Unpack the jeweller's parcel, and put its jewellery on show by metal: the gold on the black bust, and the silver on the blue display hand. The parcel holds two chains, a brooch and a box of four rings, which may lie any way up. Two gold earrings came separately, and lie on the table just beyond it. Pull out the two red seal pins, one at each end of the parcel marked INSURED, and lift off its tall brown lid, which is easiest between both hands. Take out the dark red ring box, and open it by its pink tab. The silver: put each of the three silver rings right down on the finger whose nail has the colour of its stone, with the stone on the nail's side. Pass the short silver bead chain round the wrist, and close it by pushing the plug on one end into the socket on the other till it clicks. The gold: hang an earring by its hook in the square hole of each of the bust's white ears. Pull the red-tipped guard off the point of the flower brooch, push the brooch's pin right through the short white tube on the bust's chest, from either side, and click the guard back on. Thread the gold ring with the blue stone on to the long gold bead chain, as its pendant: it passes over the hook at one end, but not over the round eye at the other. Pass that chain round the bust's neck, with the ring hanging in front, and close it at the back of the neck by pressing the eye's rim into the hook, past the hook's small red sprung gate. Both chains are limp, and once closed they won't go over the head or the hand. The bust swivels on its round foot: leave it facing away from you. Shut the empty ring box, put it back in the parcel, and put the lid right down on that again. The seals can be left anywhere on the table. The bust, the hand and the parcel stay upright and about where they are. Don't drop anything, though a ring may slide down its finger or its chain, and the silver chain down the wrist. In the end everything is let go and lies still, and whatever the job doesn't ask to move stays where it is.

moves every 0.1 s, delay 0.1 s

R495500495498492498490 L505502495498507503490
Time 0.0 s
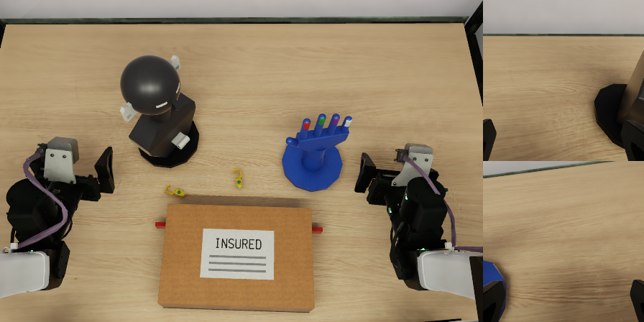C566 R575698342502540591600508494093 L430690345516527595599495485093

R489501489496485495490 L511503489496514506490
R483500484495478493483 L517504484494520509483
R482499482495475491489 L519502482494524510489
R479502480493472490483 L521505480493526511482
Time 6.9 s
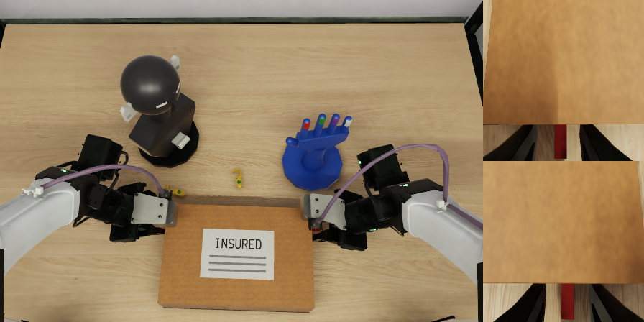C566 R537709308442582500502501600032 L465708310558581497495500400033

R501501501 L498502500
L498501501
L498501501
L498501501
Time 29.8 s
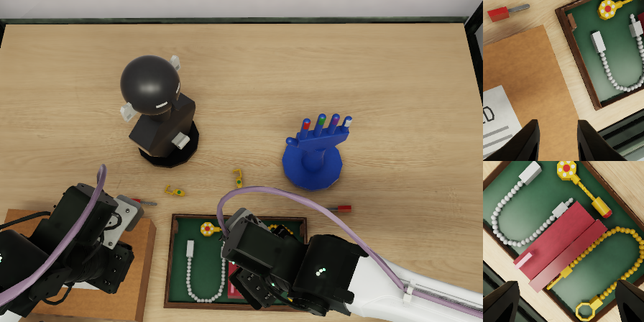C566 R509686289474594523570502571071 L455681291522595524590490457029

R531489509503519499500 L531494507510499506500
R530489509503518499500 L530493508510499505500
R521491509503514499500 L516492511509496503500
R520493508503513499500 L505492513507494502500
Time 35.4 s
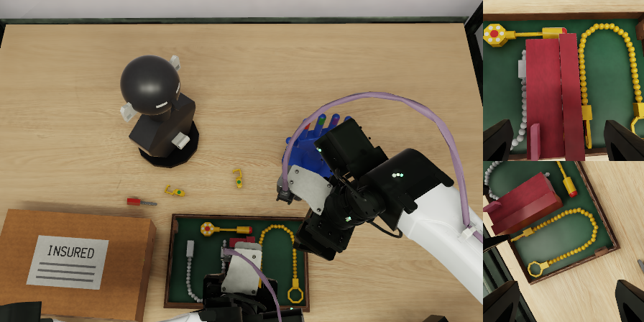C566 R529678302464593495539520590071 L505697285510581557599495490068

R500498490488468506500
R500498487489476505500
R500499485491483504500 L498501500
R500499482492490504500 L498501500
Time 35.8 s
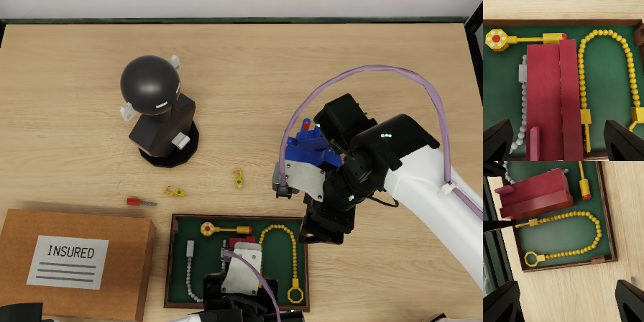C566 R529678304464592483518525595071 L505696285510580559599495491068

R499498484493494503500 L498501500
R499498487493496503500 L499501500
R499498488493497502500 L499501499
R499499489494498502500 L499501499
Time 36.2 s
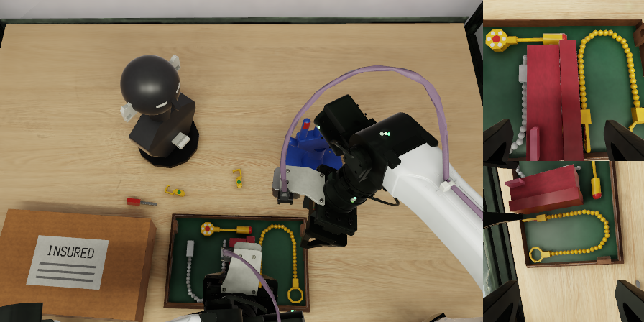C566 R529677302463590479513528595071 L505696285510580559599495491068

R499500493496499501500 L499501499
R499500496 L499501499
R500501498 L499501499
hold
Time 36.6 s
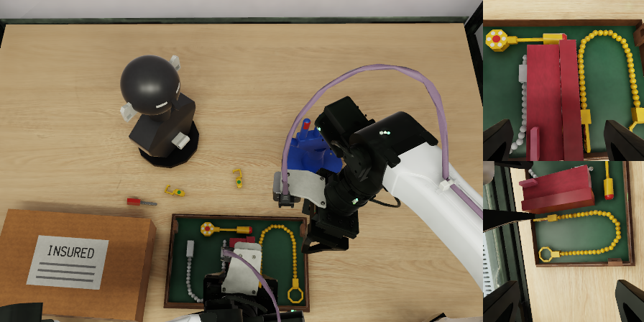C566 R528677300462589475511531594071 L505696285510580559599495491068

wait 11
L498509499499499501500
L498516498499498502500
L498517498499498502500
L499519498499497502500
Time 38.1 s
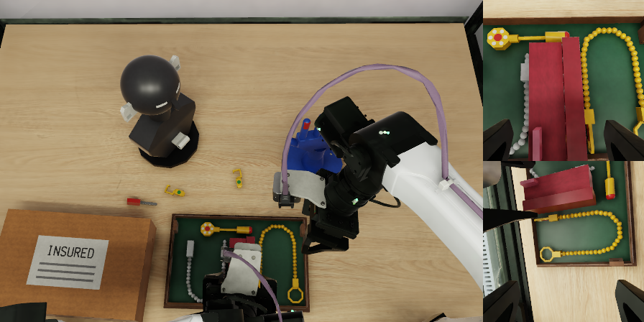C566 R528677300462589475511531594071 L504699285506581559600499491068

L501516498499497500500
L503514499499497499500
L503510499499497498500
L503509499499497498500
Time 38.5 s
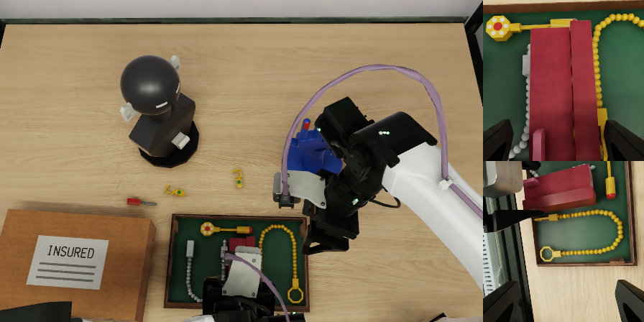C566 R528677300462589475511531594071 L503703284503581558600502493068

L503509499499497498500
L503511499
L503512499499498499500
L503510499
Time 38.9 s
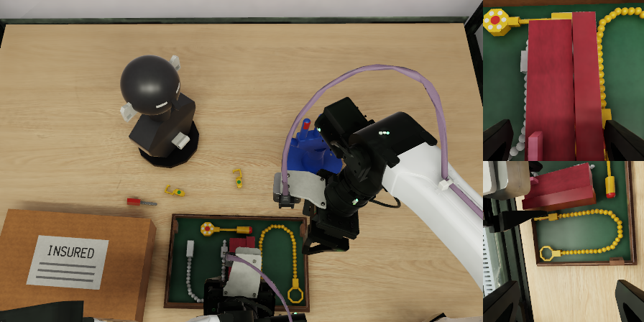C566 R529677300463589475511531594071 L503706284502581558600502494068

L503507499
L502504499
L502503499
L502503499
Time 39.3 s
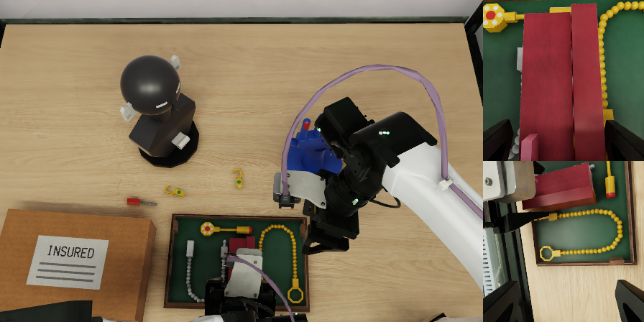C566 R529677300463589475511531594071 L503707284501581558600503494068

L502502499
L502502500
hold
hold
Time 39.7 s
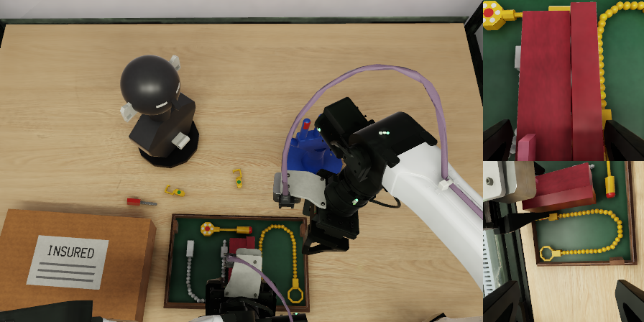C566 R529677300463589475511531594071 L504707284502582558600501495068

hold
hold
hold
hold
L499500500500500501471
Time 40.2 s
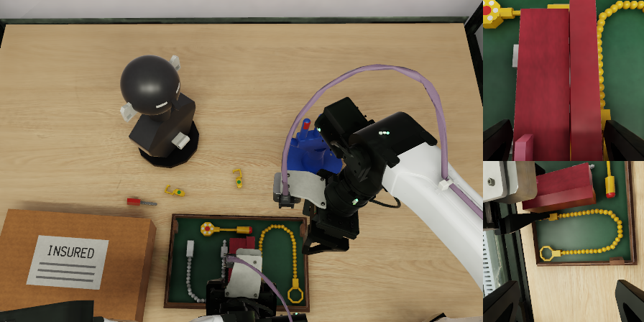C566 R529677300463589475511531594071 L504707284502582558600500495068

L499500500500500501471
L499500500500500501480
L500499500500500501492
L500499500500500501492
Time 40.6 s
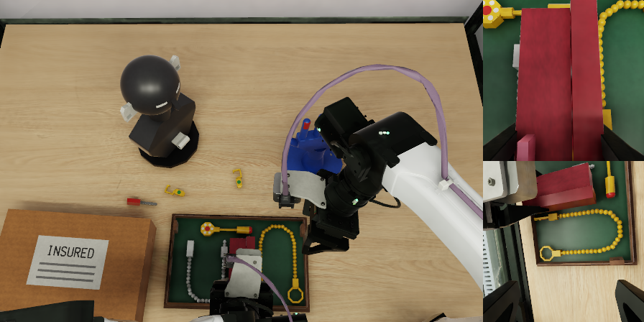C566 R529677300463589475511531594071 L504707284502582558600501495047

L500499500500500501492
hold
hold
hold
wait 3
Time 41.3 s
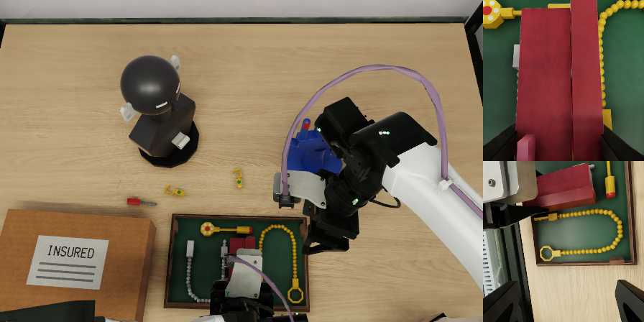C566 R529677300463589475511531594071 L504707284502582558600501495047

hold
L501487500501501497490
L501474500501503494490
L502465502504508496490
L504456504508512498490
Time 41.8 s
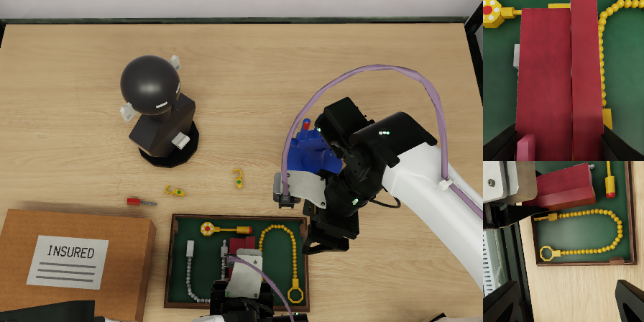C566 R529677300463589475511531594071 L503706284502582557600502494047

L506460508513517502490
L507467511516520506490
L507472515520521509490
L508472518522522510490
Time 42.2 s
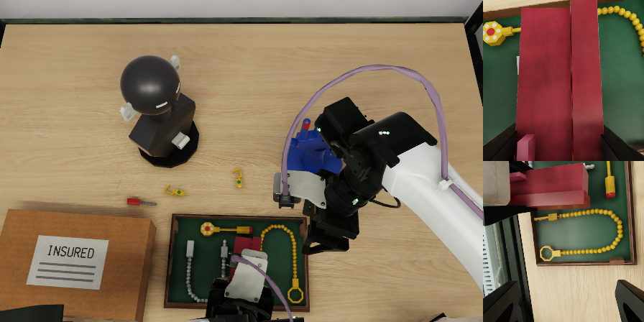C566 R529677300463589475511531594071 L504701283506580559597509478047

L509472519523522509490
L509472518524522509490
L510471519524522508490
L511469518524522508490
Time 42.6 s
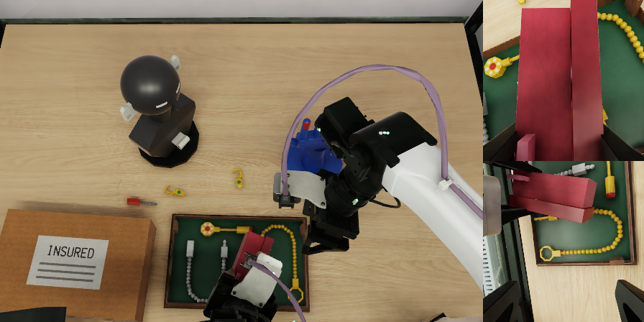C566 R529677300463589475511531594071 L505700285509574567588526459047

L513467519524522507490
L513466518525521506490
L513466518525521506490
L513466517525521506490
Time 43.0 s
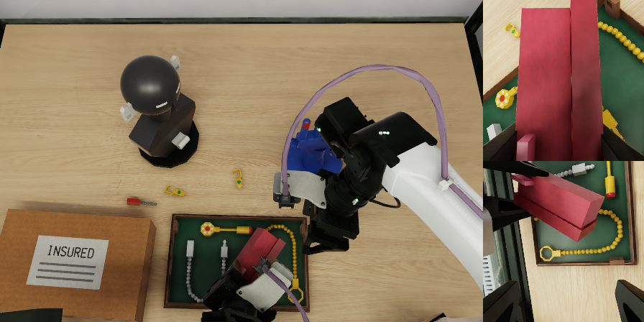C566 R529677300463589475511531594071 L506699287516566573572543445047

L515465517524521505490
L516464517524521504490
R500497501 L516463517524520503490
R501495503 L516463518524520503490
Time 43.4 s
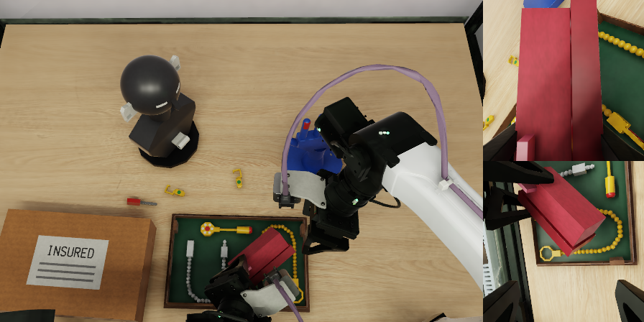C566 R529677300463589475511531594071 L507698288525561576552558437047

R501495503 L515462519524519502490
R500495503 L515461520523518502490
R500495503 L516461518523518501490
R500495503 L517460517522519500490
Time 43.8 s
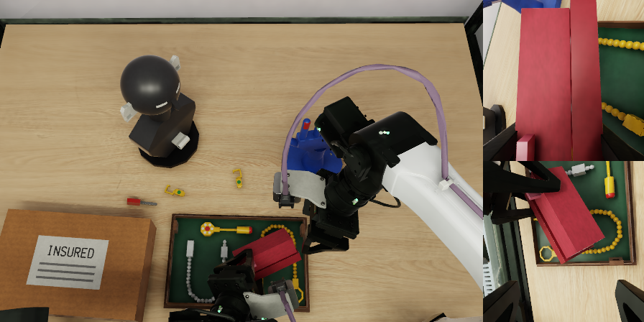C566 R529677300463589475511531594071 L508698291534554577528573437047

R500495503 L518461515521520500490
R500495503 L518461514520521500490
R501497502 L520460513519522499490
L520459511519522499490
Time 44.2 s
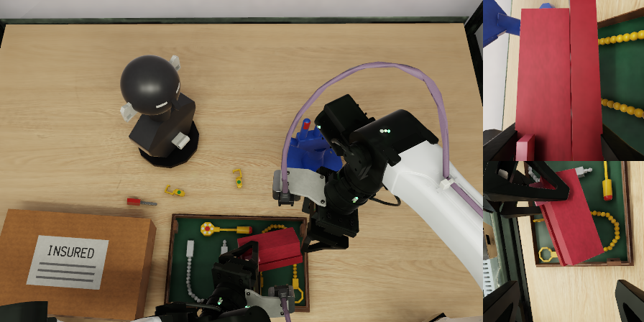C566 R528676301462589476511531595071 L509697294542548577505583445047

L520459510519523499490
L520458509519523499490
L520458509519524498490
L519457509520524498490
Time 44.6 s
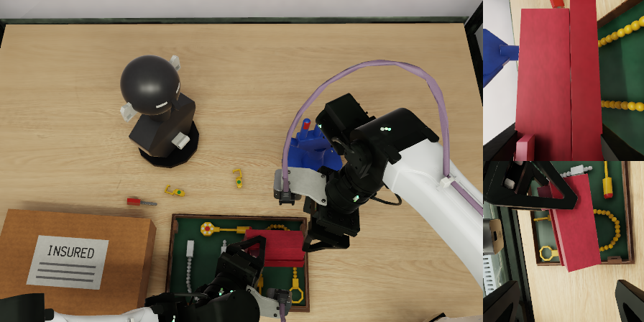C566 R529676300463589475512532594071 L511697297553547571479588457047

L517457507516518494490
L516458504513512490490
L514458502509507487490
L513459503508505485490
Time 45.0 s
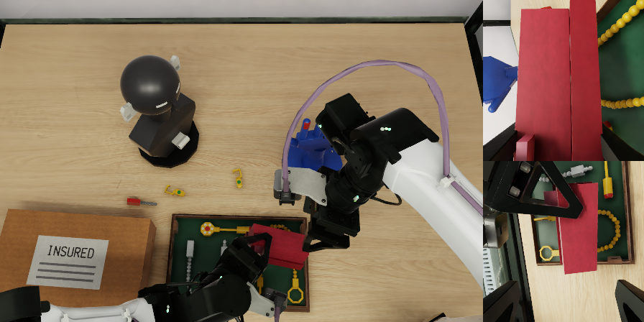C566 R529676300463589475512531594071 L513696298559547566466588467047

L511459504506503484490
L510459504506502483490
L509461505505500484490
L509468504505500486490
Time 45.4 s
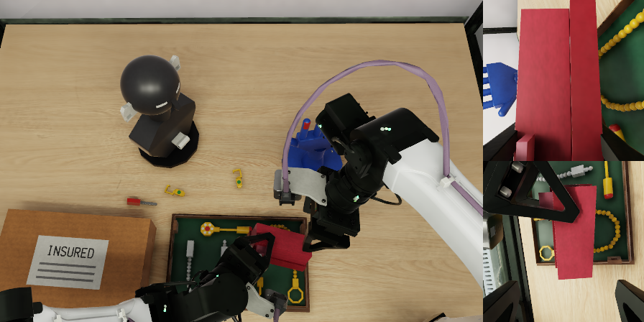C566 R529676300463589475511531594071 L513693298562544565468590469047

L507479503503500490490
L506487503502500493490
L504492502501500495490
L503495501501500496490
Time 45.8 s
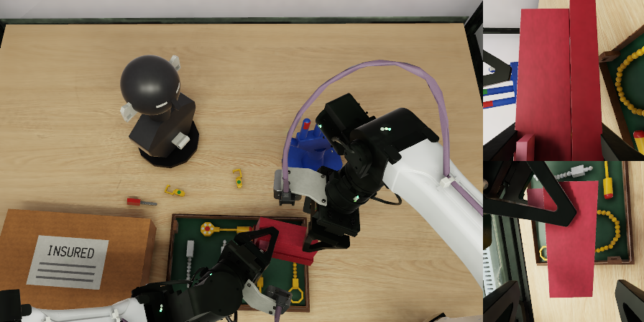C566 R529676300463589475511531594071 L515687299565536567477593472047

L502498500
hold
L500504499
L500505499
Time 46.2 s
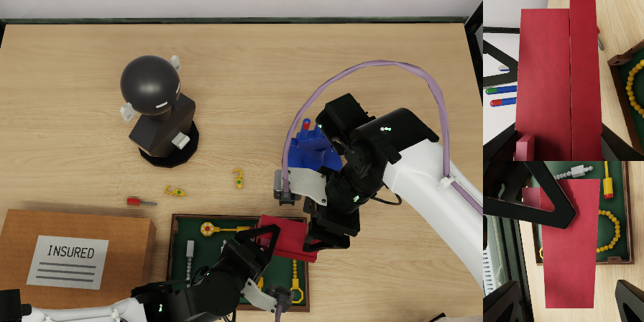C566 R529676300463589475511531594071 L516685299567533567480594473047

L499505499
L500505499
L500504499
L500503499
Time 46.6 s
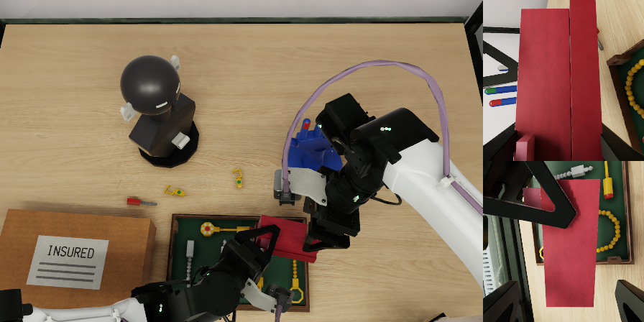C566 R529676300463589475511531594071 L516686299566534567479594473047

L500502499
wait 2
R498508499499501500500
R497517498
R495523496498501501500
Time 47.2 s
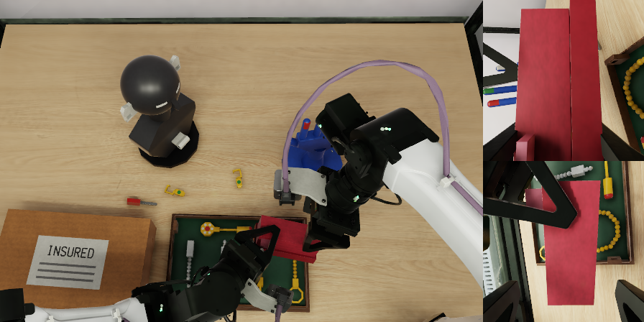C566 R529676301462589475511531594071 L516686299566534567479594473047

R494528493
R494520495
R491517495
R490515494
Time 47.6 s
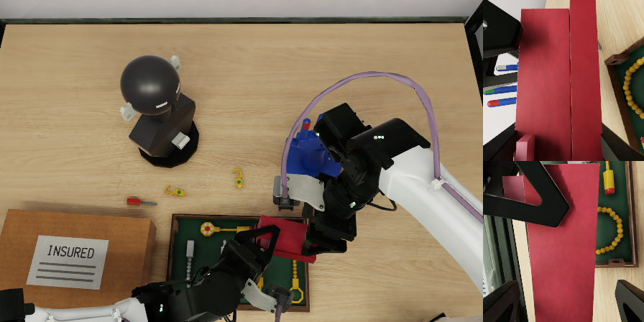C566 R529682301462589476512531594071 L516686299566534567479594473047

R490517491
R492514491497501500500
R492512492497502500500
R492512493497502501500
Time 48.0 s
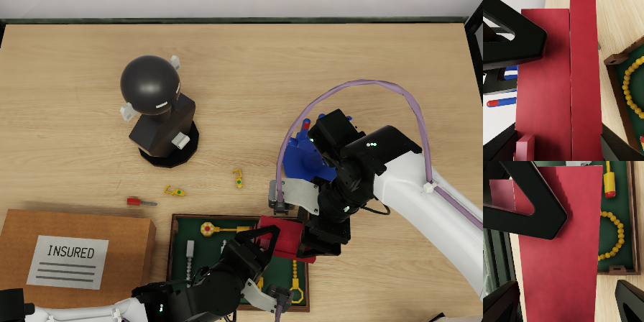C566 R527685300462589476512530595071 L516686299566534567479594473047

R493513491497501500500
R493514491497501500500
R493513491497501500500
R494511492497501500500
